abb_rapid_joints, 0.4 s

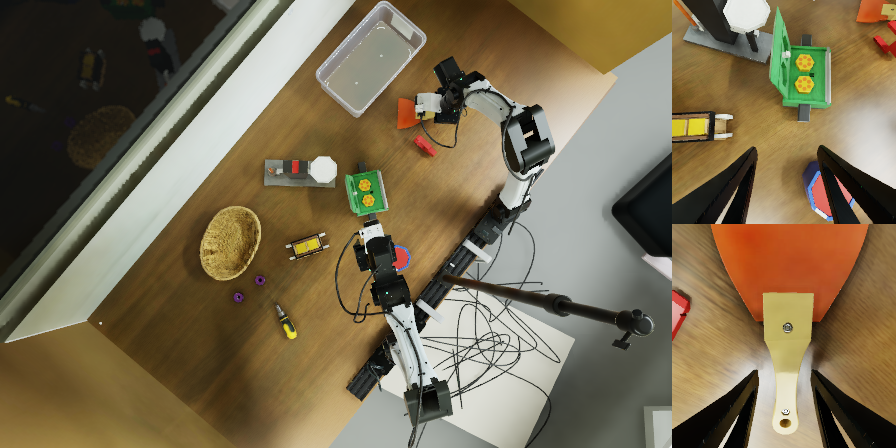R joints -24 114 70 -44 -5 -60, 337 -373 20, 8 7 -100, 61 -80 -1, 49. L joints -35 70 45 -30 -1 0, 262 74 147, 47 -32 -82, -56 -83 0, 57. Camera 314 157 1424, 4 -5 -100, -77 -64 0
T_ROB_R: MoveAbsJ [-23.6,113.6,70.4,-43.9,-5.4,-60.1], vmax, fine, tool0;
T_ROB_R: g_MoveTo 49.4;
T_ROB_L: MoveAbsJ [-34.7,70.2,44.9,-30.3,-0.8,-0.1], vmax, fine, tool0;
T_ROB_L: g_MoveTo 56.9;

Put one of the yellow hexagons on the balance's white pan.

T_ROB_R: MoveAbsJ [-23.6,106.8,71.5,-44.9,-5.3,-60.1], vmax, fine, tool0;
T_ROB_R: g_MoveTo 50.4;
T_ROB_L: g_MoveTo 57.7;
